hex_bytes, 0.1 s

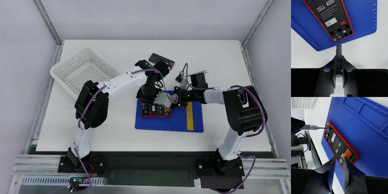R 111 910 443, -82 55 15, 57 76 32, 22. L -14 854 446, 8 99 -7, -43 -2 -90, 14. Camera 946, -1 88 48, 100 1 0

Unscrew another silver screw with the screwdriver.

807800811800800800BFF7FF7FA800833808627FFF
